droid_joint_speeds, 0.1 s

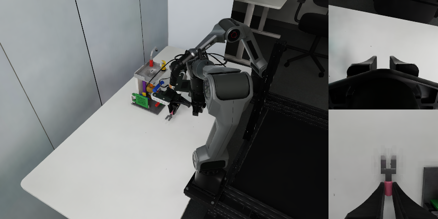R joints 46 127 -82 5 44 -47, 289 10 44, 0 12 -99, 100 -3 0, 12. L joints -49 80 -48 -14 52 -57, 135 71 190, -3 -26 -97, -23 94 -24, 23. Camera -106 758 851, 37 -63 -69, -86 -51 0

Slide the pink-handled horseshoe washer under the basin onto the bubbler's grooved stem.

[-0.02, -0.38, 0.31, -0.17, 0.00, 0.91, 1.00, 0.00, 0.00, 0.00, 0.00, 0.00, 0.00, 0.78]
